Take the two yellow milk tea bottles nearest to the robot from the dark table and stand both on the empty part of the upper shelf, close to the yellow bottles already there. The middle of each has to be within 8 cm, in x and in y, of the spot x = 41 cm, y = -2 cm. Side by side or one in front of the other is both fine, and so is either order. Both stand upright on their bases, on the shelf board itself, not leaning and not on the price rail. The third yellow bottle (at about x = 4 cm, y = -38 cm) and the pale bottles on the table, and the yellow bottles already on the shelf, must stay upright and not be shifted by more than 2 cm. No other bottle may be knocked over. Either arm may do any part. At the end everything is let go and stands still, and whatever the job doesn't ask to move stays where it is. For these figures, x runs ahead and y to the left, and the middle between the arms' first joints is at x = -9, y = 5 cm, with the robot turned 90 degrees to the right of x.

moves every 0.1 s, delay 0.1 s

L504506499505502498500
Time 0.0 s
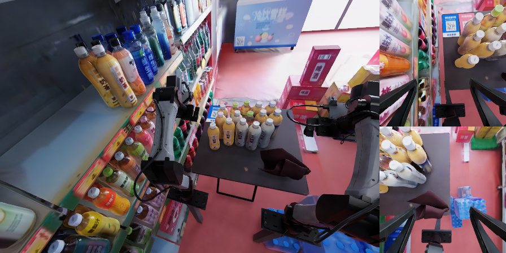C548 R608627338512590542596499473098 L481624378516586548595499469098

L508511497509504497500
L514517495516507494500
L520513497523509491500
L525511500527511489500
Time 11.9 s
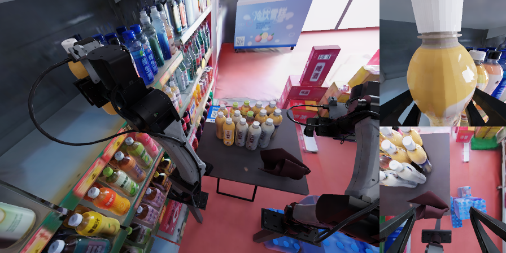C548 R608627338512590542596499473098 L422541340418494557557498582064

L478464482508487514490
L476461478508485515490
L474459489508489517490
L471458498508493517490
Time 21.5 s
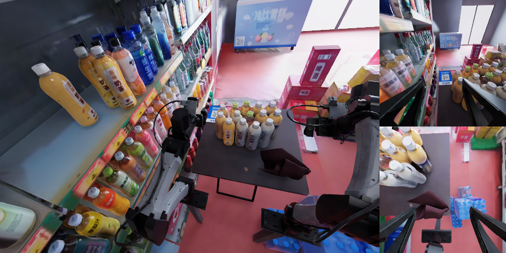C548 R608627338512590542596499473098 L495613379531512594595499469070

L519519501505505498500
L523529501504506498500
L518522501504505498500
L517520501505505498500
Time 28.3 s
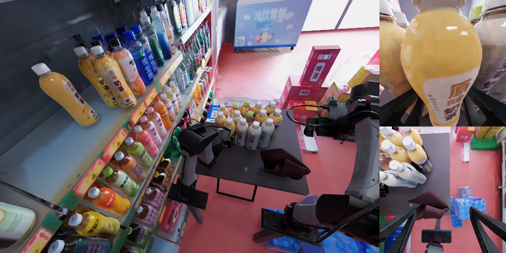C548 R608627338512590542596499473098 L537672388560505580580498440060

L500502499500500501460
L501497500501500499490
L501491500503500498490
L501481501506500495490
L501470502510500491490
L494456493511500490490
L487442484512500489490
L476423476512499489490
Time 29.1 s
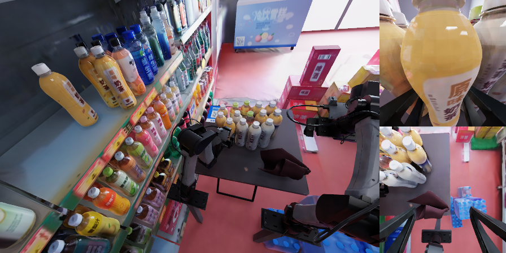C548 R608627338512590542596499473098 L536672387560506580580499440060

L480424482513499487490
L477411483515499486490
L474411487512498488490
L477432489509498491490
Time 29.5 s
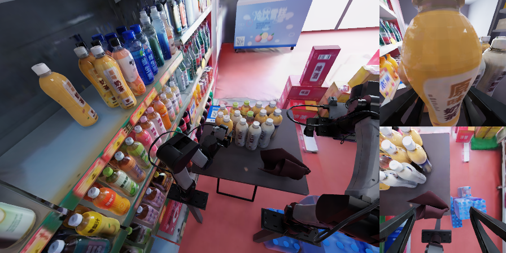C548 R608627338512590542596499473098 L531657381560501580580499440060

L473426491509496492490
L472429496507495494490
L465418498506493495490
L473418500510494491490
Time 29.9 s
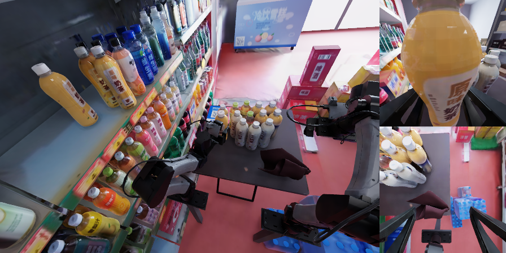C548 R608627338512590542596499473098 L522645378558503582582499442060

L473411498512493490490
L471414497510493492490
L474427497509494493490
L468411495513492491490
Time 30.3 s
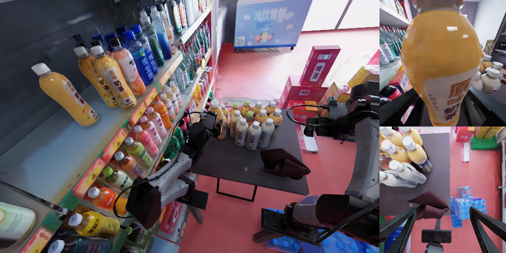C548 R608627338512590542596499473098 L515631380552504585586499448060

L478424492515495490490
L472413491515493490490
L478422491516494490490
L482428491516495490490
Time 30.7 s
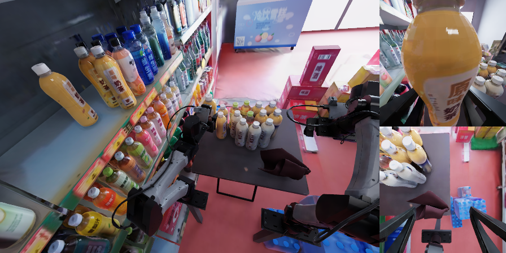C548 R608627338512590542596499473098 L509622381547507588588499453060

L476415489518494490490
L477423489517494490490
L480425490519495489490
L475413488520493489490
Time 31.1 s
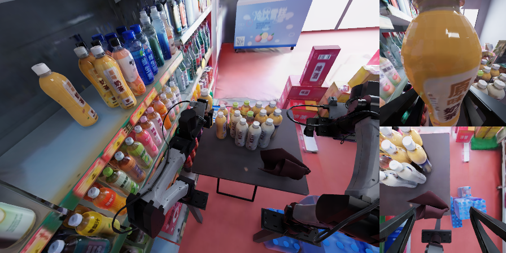C548 R608627338512590542596499473098 L504614381543507590590499457060

L478423488518494490490
L480424488519495490490
L476412486521493490490
L479423486519494491490
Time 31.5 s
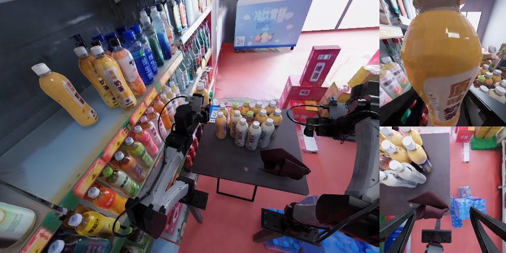C548 R608627338512590542596499473098 L501608381539507592592499461060

L481427486519495491490
L475415484520493491490
L477425485518493492490
L481428486519494492490
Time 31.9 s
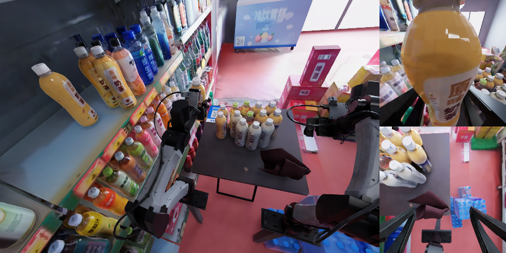C548 R608627338512590542596499473098 L497600381535508593594499465060

L476417481520493492490
L478428483518493493490
L480430483519494492490
L475419480521492493490
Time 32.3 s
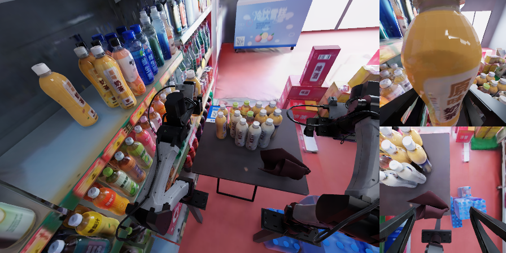C548 R608627338512590542596499473098 L493592381531507595595499469060

L478428481519493493490
L480430482520494493490
L476419476521492493490
L478429477519493494490
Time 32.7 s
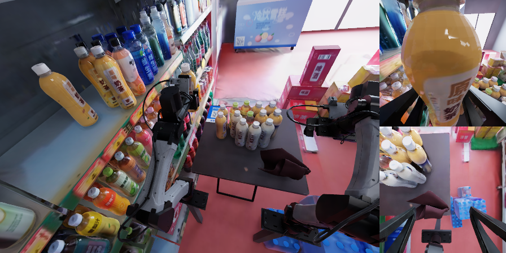C548 R608627338512590542596499473098 L489586380526506596596499474060

L481431478520494494490
L475421474521492494490
L478431476519493495490
L481433477520494495490
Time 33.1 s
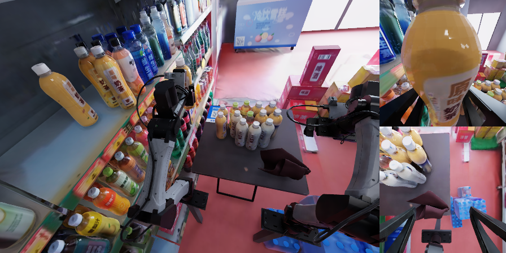C548 R608627338512590542596499473098 L483576379520506598598499481060

L478426470520493495490
L481434472518494496490
L484435473520494496490
L480427468521492496490
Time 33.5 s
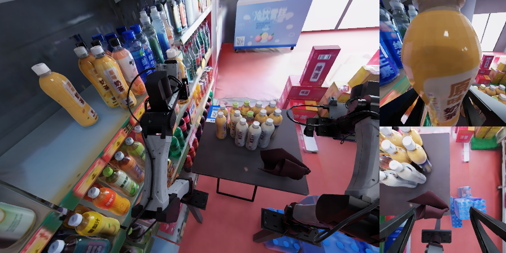C548 R608627338512590542596499473098 L480570377515504599599499485060

L469419460519487497490
L471420461520488497490
L480433464521492497490
L480443463517491498490
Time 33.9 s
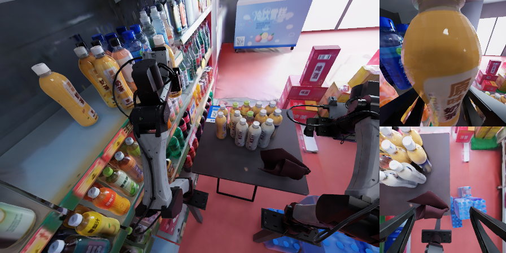C548 R608627338512590542596499473098 L473557373506500600600499494060

L476445457515488499490
L479441458518489499490
L482447455519489500490
L480455454516488500490
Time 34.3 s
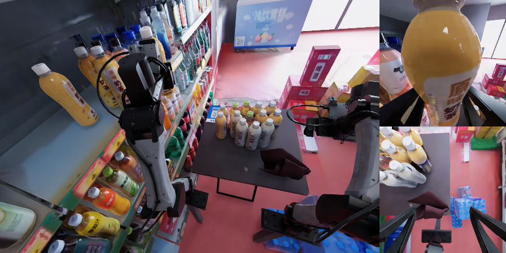C548 R608627338512590542596499473098 L468549364498497600600500502060

L481457457516488500490
L481456454517485501490
L487460452516486502490
L487462455516486502490
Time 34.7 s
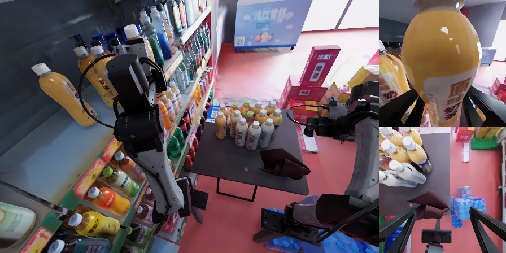C548 R608627338512590542596499473098 L461545354483496598599500517060

L480463457516480502490
L476466462515477503490
L471469465514472503490
L472470470513473505490
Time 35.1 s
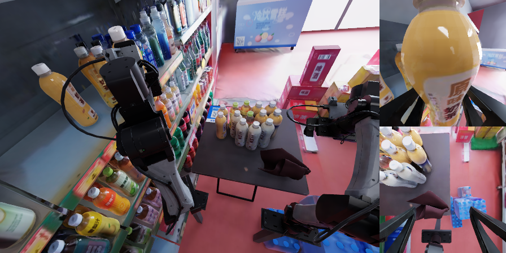C548 R608627338512590542596499473098 L455543346465494593594500535060

L473470472513473505490
L477469473513476507490
L479467469513475508490
L481466467513474510490
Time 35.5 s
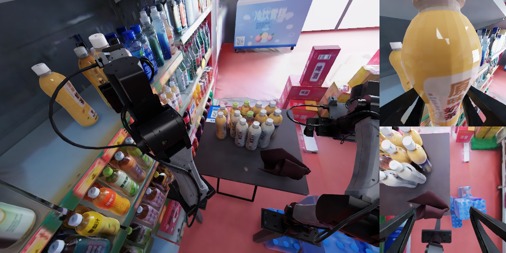C548 R608627338512590542596499473098 L444544340439496579579500561060

L479466465513472511490
L478465467512473511490
L475464479511480512490
L470460486511483513490
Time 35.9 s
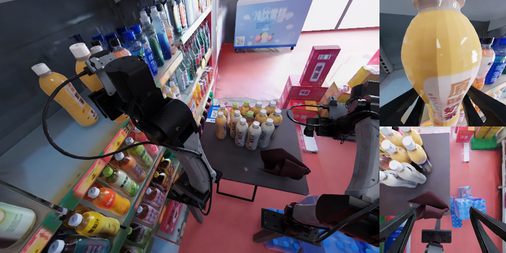C548 R608627338512590542596499473098 L434546333419499559559500581060

L466459491510485514490
L463466495510487514490
L468474503509493514490
L478476504509497515490
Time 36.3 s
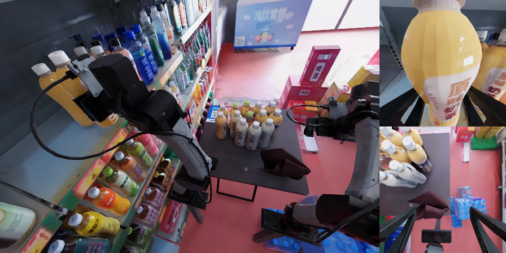C548 R608627338512590542596499473098 L420549333411505545545500589060

L494472497510497516490
L503466493510498517490
L510471490509498514490
L509476491508498512490
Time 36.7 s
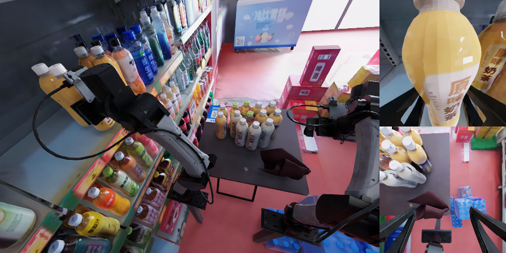C548 R608627338512590542596499473098 L412556337411509545545500589060

L508480492506497510490
L507483492505497508490
L506486492505497506490
L506488492504497505490
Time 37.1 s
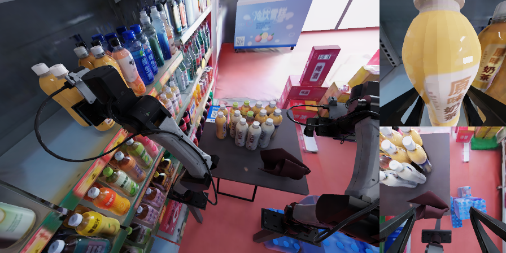C548 R608627338512590542596499473098 L412556336411508545545500589060

L506491492503497504490
L507494492503497503490
L507495492503497502490
L507495492503497502490
L506495492503497502490
L508494491503497503490
L508494491503497503490
L508494492503497502490
L507494492503497502490
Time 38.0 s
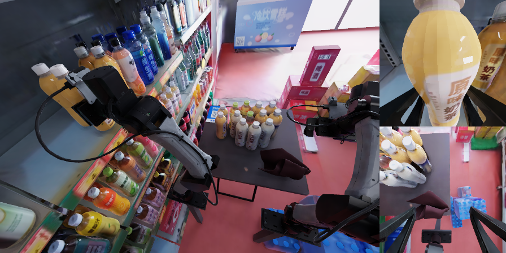C548 R608627338512590542596499473098 L412556336411507545545500589060

L505496493502497502490
L503497494502497501490
L503497494501498501490
L502497495
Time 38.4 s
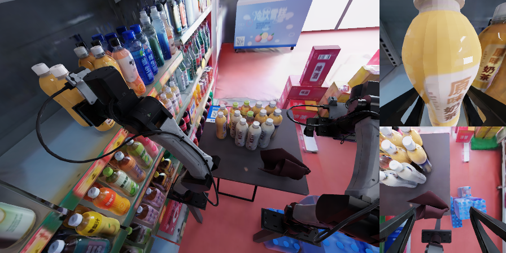C548 R608627338512590542596499473098 L412556336411507544544499590060

L501497497
L501497498
L501497498
L501497499
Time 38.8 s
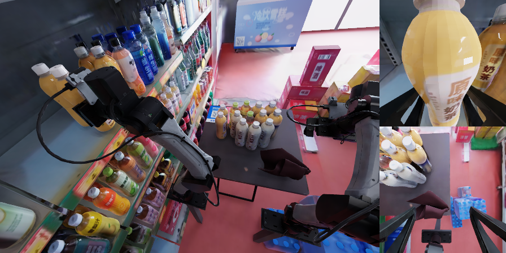C548 R608627338512590542596499473098 L413556335410507544544498590060

L501497499
L501497500
L501497500
L501496501
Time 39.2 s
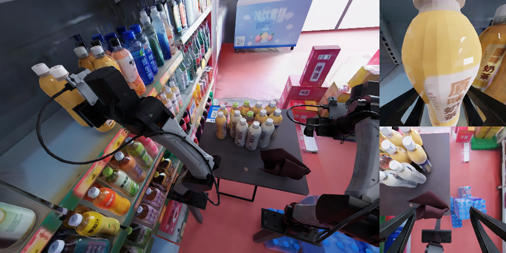C548 R608627338512590542596499473098 L413556335410507543543498590060

L500497501
L500497501
L501496501
L500497501
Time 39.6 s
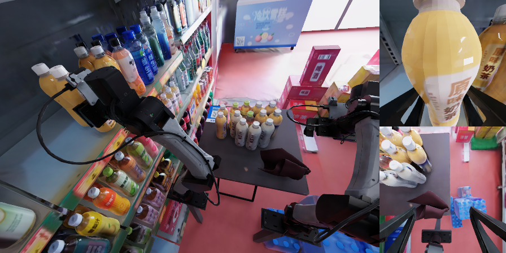C548 R608627338512590542596499473098 L413556335410507543543498590060

L500497501501500502534
L500496501501500502534
L499498501500500501530
L497505503
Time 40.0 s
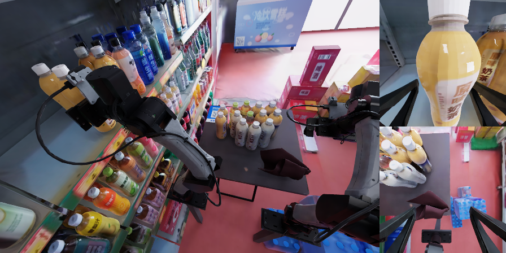C548 R608627338512590542596499473098 L415552333409502542542498591092

L493511506498501496500
L491514507498501495500
L492513506498501495500
L501510500499500496500
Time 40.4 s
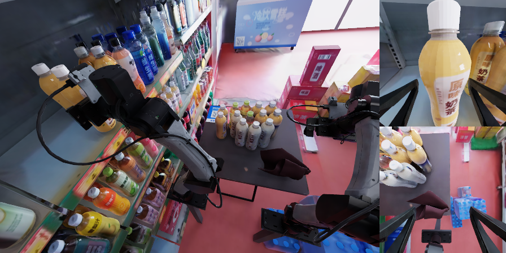C548 R608627338512590542596499473098 L416552333410501543543499590093

L512506494
L526504488
L534502484
L535499483501500501500
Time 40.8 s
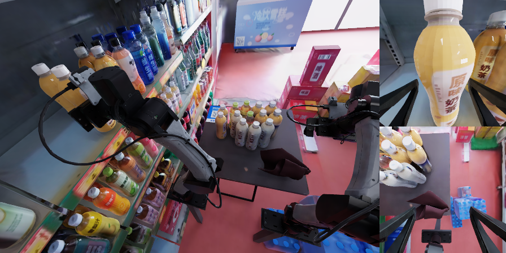C548 R608627338512590542596499473098 L417555333410504543543499590093

L531498483
L526501487
L522502489
L520503491
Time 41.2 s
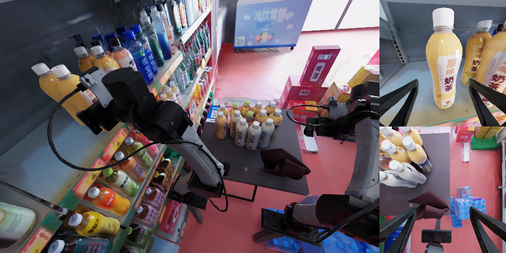C548 R608627338512590542596499473098 L424554329410503542542499591093

L519502491
L519501491
L518500491
L519500492
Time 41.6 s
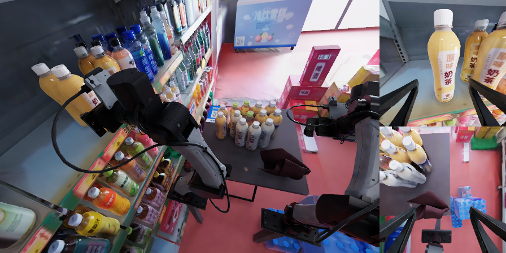C548 R608627338512590542596499473098 L427554328410503542542499591093

L518500493501501501500
L515501494
L513501495
L509502496
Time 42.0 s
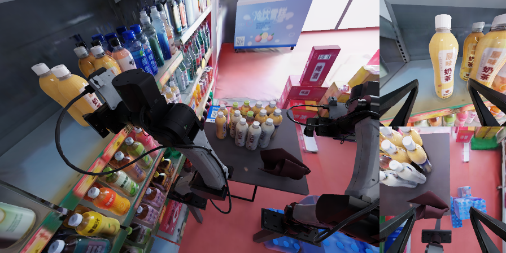C548 R608627338512590542596499473098 L430554326410502543543499590093

L506502496
L505503497
L506503497
L506502497
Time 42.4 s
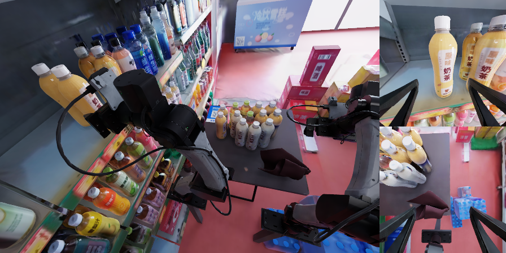C548 R608627338512590542596499473098 L431554326410502543543499590093

L505501497
L502500499
hold
hold
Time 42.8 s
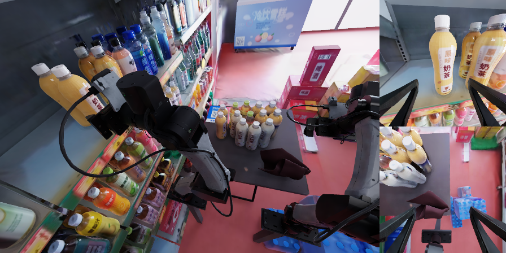C548 R608627338512590542596499473098 L432554325410502543543499590093

hold
hold
hold
hold
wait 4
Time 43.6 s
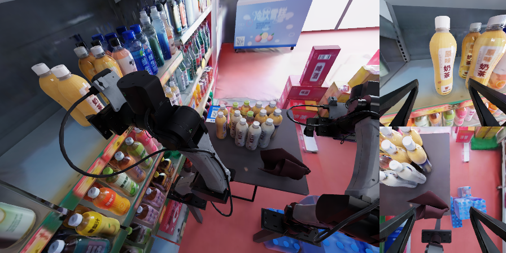C548 R608627338512590542596499473098 L432554325410502543543499590093

hold
hold
hold
hold
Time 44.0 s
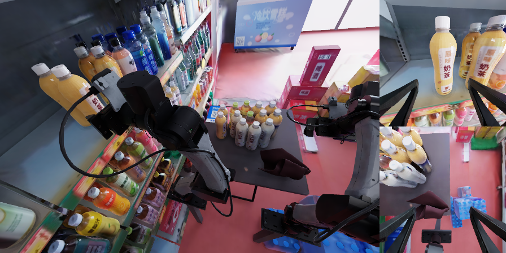C548 R608627338512590542596499473098 L432554325410502543543499590093

done
